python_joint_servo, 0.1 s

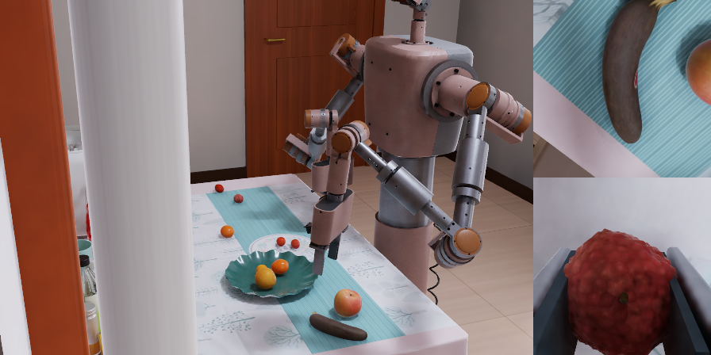R joints 131 -96 -141 -106 39 131 -33, 208 -75 76, -1 1 -100, 96 28 -1, 23. L joints -121 -57 118 -120 -52 119 -2, 442 422 178, 7 -7 -99, -72 -70 0, 78. Camera 989 1665 878, -29 -89 -35, -95 31 0
right.servo_j([2.288, -1.669, -2.463, -1.844, 0.675, 2.283, -0.577])
right.gripper.move(0.023)
left.servo_j([-2.108, -1.003, 2.051, -2.096, -0.900, 2.073, -0.027])
left.gripper.move(0.078)

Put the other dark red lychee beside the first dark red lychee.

right.servo_j([2.321, -1.527, -2.357, -1.904, 0.752, 2.307, -0.658])
right.gripper.move(0.019)
